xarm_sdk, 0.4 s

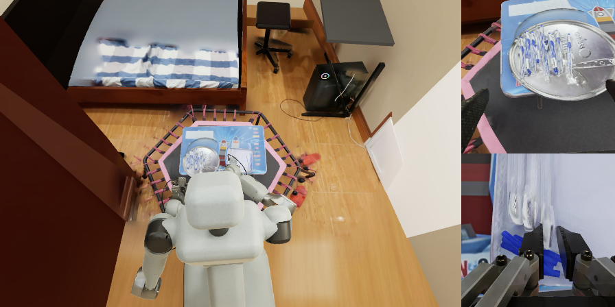R 542 -89 13, 51 -7 -86, -14 -99 0, 16. L 424 211 143, 81 -10 -57, -13 -99 -1, 100. Camera -175 -33 1535, 47 -3 -88, -6 -100 0
right.set_servo_cartesian([542.2, -89.0, 12.8, 179.9, -30.7, -8.2])
right.set_gripper_position(140)
left.set_servo_cartesian([424.5, 210.7, 143.4, -178.9, -55.0, -8.6])
left.set_gripper_position(850)

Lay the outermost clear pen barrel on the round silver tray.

right.set_servo_cartesian([542.7, -88.2, 12.7, 180.0, -30.7, -8.2])
right.set_gripper_position(27)
